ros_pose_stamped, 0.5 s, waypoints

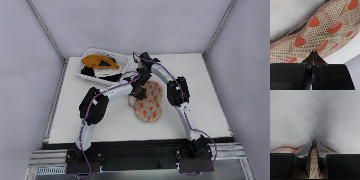R 498 -46 22, 31 29 -90, 47 -88 -12, 11. L 344 -47 55, 33 -18 -93, 78 -51 37, 0. Camera -163 19 953, 53 -1 -85, -3 -100 -1
right_pose: {position: {x: 0.4980, y: -0.0459, z: 0.0217}, orientation: {x: -0.949, y: -0.224, z: -0.191, w: 0.109}}
right_gripper: {position: 0.0113}
left_pose: {position: {x: 0.3443, y: -0.0472, z: 0.0553}, orientation: {x: 0.862, y: 0.470, z: 0.104, w: 0.159}}
left_gripper: {position: 0.0000}

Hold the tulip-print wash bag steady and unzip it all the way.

right_pose: {position: {x: 0.4661, y: -0.0325, z: -0.0001}, orientation: {x: -0.906, y: -0.368, z: -0.142, w: 0.155}}
right_gripper: {position: 0.0000}
left_pose: {position: {x: 0.3315, y: -0.0341, z: 0.0318}, orientation: {x: 0.870, y: 0.469, z: 0.094, w: 0.120}}
